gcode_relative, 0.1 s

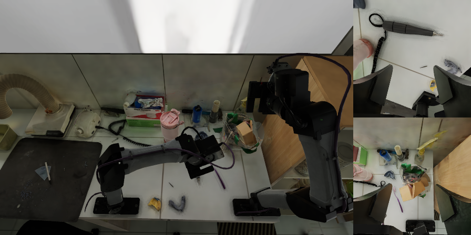R 276 -254 424, 83 -1 -55, 0 -100 1, 87. L 154 -21 137, 23 -22 -95, -94 -32 -15, 81. Camera -159 34 956, 57 1 -82, 1 -100 -1

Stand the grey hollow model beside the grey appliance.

T2 G91 G1 X20.1 Y-8.9 Z1.9 A-2.6 B-0.6 C6.5 S87.0
